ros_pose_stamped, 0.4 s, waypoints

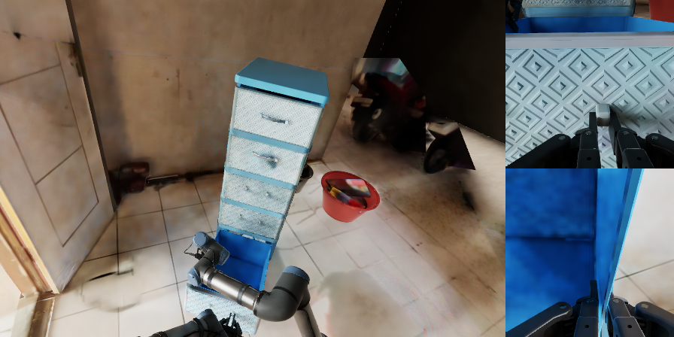R 653 128 205, 50 -22 -84, 29 95 -7, 7. L 263 1 191, 90 -26 -34, -27 -96 0, 14. Camera -272 144 1465, 81 -14 -57, -5 -98 17
right_pose: {position: {x: 0.6529, y: 0.1279, z: 0.2054}, orientation: {x: 0.131, y: 0.950, z: -0.076, w: 0.274}}
right_gripper: {position: 0.0065}
left_pose: {position: {x: 0.2634, y: 0.0007, z: 0.1914}, orientation: {x: 0.811, y: -0.111, z: 0.569, w: 0.081}}
left_gripper: {position: 0.0138}

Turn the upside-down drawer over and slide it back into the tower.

right_pose: {position: {x: 0.6683, y: 0.1221, z: 0.2058}, orientation: {x: 0.128, y: 0.951, z: -0.069, w: 0.274}}
right_gripper: {position: 0.0005}
left_pose: {position: {x: 0.2800, y: -0.0045, z: 0.1890}, orientation: {x: 0.809, y: -0.108, z: 0.572, w: 0.078}}
left_gripper: {position: 0.0004}
